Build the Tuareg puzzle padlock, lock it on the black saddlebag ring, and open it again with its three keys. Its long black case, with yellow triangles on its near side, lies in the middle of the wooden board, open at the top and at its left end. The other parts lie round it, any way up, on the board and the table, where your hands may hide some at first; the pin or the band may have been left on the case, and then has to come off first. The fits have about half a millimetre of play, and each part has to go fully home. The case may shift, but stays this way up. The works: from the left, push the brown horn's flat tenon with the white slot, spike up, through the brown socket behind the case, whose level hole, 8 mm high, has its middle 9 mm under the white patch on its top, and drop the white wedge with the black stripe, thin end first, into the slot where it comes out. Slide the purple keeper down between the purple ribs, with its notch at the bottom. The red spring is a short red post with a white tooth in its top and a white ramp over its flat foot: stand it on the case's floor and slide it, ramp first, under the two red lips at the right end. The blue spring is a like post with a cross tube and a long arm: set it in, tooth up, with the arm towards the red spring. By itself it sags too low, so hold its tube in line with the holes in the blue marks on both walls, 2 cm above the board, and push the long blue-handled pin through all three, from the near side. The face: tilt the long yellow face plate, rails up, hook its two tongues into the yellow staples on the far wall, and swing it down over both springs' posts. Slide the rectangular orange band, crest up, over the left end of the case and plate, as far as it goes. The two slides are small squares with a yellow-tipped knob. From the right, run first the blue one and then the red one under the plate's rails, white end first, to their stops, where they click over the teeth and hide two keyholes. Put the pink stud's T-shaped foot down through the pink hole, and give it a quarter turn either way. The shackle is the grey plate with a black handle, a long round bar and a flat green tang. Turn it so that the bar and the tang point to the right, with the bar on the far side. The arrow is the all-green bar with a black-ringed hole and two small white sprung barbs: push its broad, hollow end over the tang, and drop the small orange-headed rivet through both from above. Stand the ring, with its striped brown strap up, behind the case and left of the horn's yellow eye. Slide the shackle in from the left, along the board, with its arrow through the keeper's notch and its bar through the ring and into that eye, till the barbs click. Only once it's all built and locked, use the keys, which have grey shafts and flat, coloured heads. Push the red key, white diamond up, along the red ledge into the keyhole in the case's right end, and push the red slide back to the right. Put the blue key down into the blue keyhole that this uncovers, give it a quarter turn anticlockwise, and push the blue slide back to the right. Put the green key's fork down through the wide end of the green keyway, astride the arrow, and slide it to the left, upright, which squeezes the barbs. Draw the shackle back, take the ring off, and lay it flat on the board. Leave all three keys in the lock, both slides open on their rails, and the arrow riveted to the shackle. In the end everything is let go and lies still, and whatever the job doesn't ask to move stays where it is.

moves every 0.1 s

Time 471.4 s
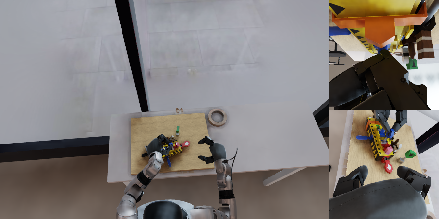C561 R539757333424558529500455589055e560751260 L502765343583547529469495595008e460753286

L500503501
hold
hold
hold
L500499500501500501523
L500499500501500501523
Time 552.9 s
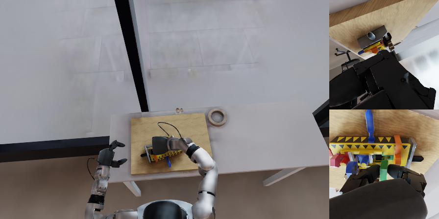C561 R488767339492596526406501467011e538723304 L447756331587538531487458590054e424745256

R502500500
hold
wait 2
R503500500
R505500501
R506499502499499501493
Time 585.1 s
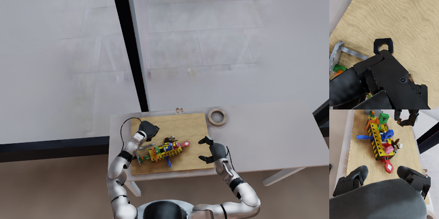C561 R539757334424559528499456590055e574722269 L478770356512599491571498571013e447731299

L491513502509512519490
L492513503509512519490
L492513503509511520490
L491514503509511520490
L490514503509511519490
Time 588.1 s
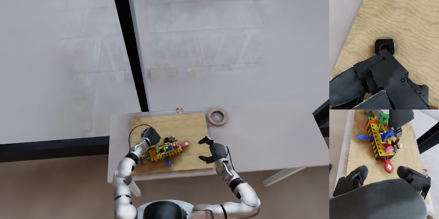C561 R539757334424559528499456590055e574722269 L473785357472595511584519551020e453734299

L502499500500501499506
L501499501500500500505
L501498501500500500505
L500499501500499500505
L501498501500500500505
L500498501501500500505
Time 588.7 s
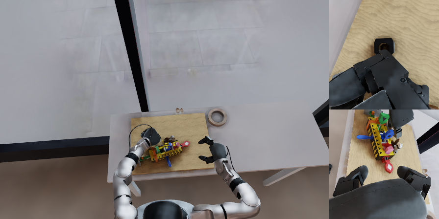C561 R539757334424559528499456590055e574722269 L474785357472595511584519551021e453734299

L500499501501500500505
hold
hold
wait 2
L503487499
L506474498499500499500
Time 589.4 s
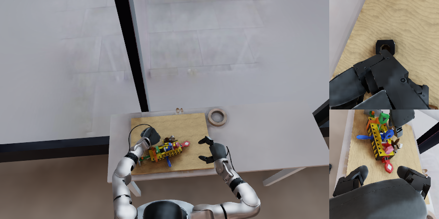C561 R539757334424559528499456590055e574722269 L473783357471595511584520551021e451734299

L503472494499497491536
L499477490498493483536
L494483487498491479529
L495486486497491477519
L495488487498491477513
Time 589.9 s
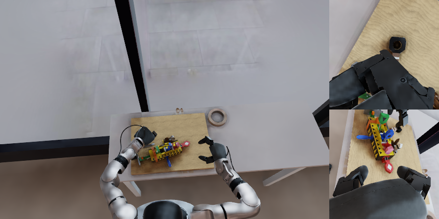C561 R539757334424559528499456590055e574722269 L469775353492599506579503561049e439732294

L494487488498491477510
L493486489499491477508
L492486489499491477506
L491486489499490477505
L491485489499490477505
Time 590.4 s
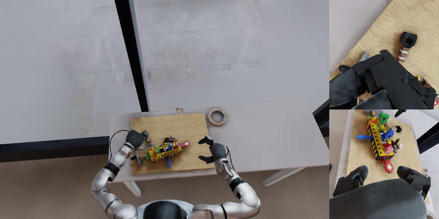C561 R539757334424559528499456590055e574722269 L464771347522597505566481573053e430733286

L491484489499490477505
L490485489499490477505
L490485489499490477505
L489485490500490477505
L489484490500490477505
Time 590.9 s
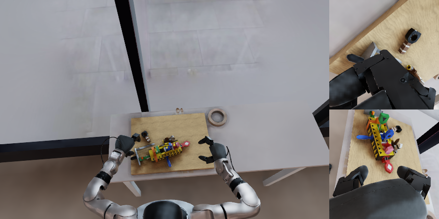C561 R539757334424559528499456590055e574722269 L459767342551586509544466583053e424734277

L489484489500491478505
L489484489500491478500
L489484489500491478500
L488484489499490477500
L487484489499490478500
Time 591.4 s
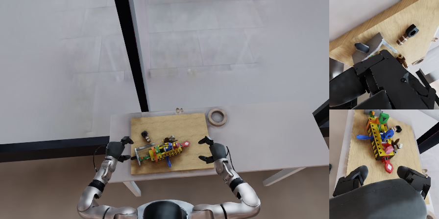C561 R539757334424559528499456590055e574722269 L453763337573567517518458589053e420734269

L492487493500494485500
L494487494501495487500
L493489494501494487500
L491491492500494486500e498502486
L494491495501496491500
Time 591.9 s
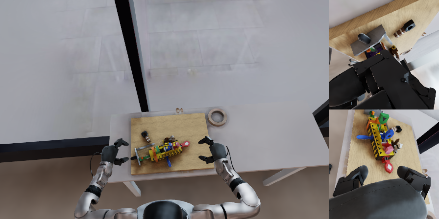C561 R539757334424559528499456590055e574722269 L449760334582551524500457590053e419733264

L495491497501497493500
L496492496500497493500
L494493494500496491500
L494493494500496491500
L494492494500496491500
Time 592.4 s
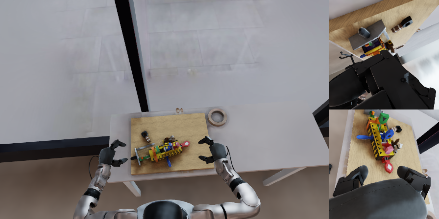C561 R539757334424559528499456590055e574722269 L447758332586542529490458590053e418733261

L496494496501498494500
L498495498501499497500
L499497499
L498498499
L498498499
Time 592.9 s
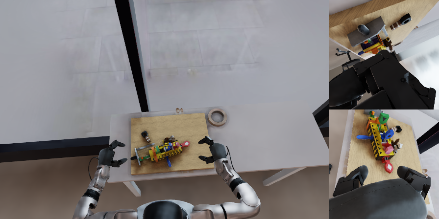C561 R539757334424559528499456590055e574722269 L447757332587539530488458590053e418733260

L498498499
hold
hold
hold
hold
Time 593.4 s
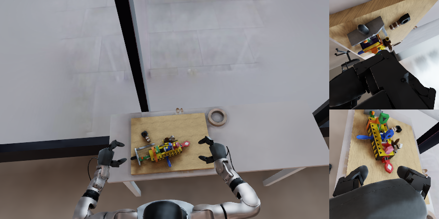C561 R539757334424559528499456590055e574722269 L446756332587538531487458590053e418733260

hold
hold
hold
hold
hold
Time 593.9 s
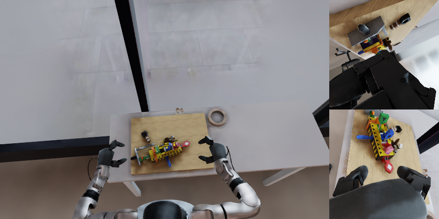C561 R539757334424559528499456590055e574722269 L446756332587538530487458590054e418733260

hold
hold
hold
hold
hold
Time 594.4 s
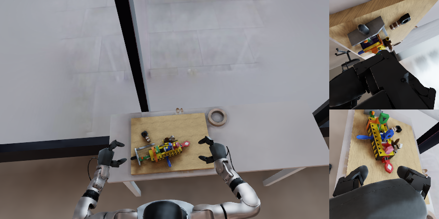C561 R539757334424559528499456590055e574722269 L446756332587538530487458590054e418733260

done
